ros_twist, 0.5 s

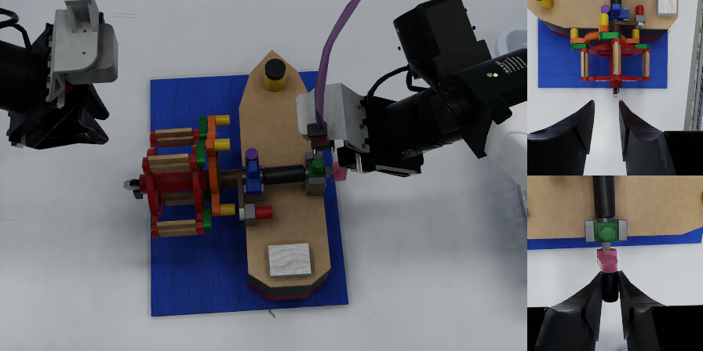R 312 -104 143, 5 60 -80, 99 9 13, 16. L 300 168 252, 7 -76 -65, -100 -9 0, 24. Camera 4 4 860, 37 0 -93, 2 -100 1

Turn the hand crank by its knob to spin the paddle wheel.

right_twist: {linear: {x: -0.001, y: 0.008, z: -0.004}, angular: {x: 0.03, y: 0.00, z: 0.01}}
right_gripper: {position: 0.001}
left_twist: {linear: {x: 0.000, y: 0.000, z: 0.000}, angular: {x: 0.00, y: 0.00, z: 0.00}}
left_gripper: {position: 0.024}
